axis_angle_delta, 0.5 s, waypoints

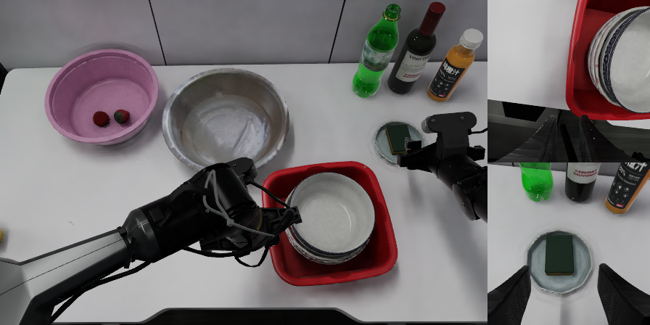R 416 -323 118, 76 2 -65, 8 -99 6, 57. L 198 -6 195, 9 -20 -98, 26 -94 22, 19. Camera 2 1 846, 45 3 -89, 2 -100 -2

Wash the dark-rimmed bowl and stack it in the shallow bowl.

done
